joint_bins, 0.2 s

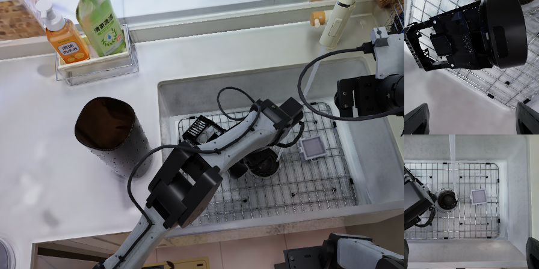R joints -12 76 97 -84 -5 -11, 271 -293 305, 47 0 -88, 0 -100 0, 98. L joints -54 142 117 -70 -19 7, 313 -83 -2, 21 27 -94, -84 -44 -31, 71. Camera -1 7 858, 39 1 -92, -11 -99 -6

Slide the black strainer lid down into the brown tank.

128 128 128 128 128 128 255 129 139 128 144 141 110 186
